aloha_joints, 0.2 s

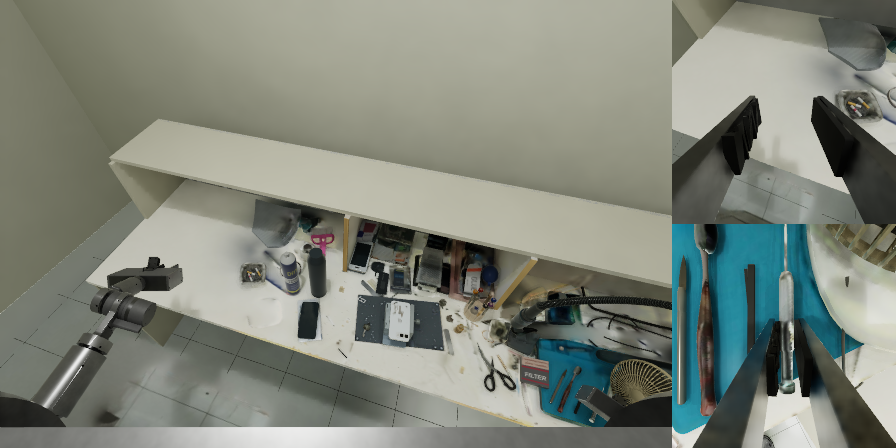R joints 60 -60 -68 -71 13 37 47, 270 -762 58, 30 -29 -91, -69 -72 0, 10. L joints 83 81 -94 -81 13 44 -19, 635 537 248, 74 2 -67, 1 -100 -1, 37. Torso joints 340. Base. Camera 62 -1 1114, 66 0 -75, 0 -100 0
[1.447, 1.419, -1.637, -1.412, 0.235, 0.768, -0.324, 0.39, 1.055, -1.047, -1.185, -1.238, 0.233, 0.650, 0.823, 0.11, 0.340, 0.000, 0.000, 0.000]

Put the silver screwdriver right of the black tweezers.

[1.447, 1.419, -1.637, -1.412, 0.235, 0.768, -0.324, 0.38, 1.068, -1.048, -1.192, -1.210, 0.232, 0.632, 0.819, 0.00, 0.340, 0.000, 0.000, 0.000]
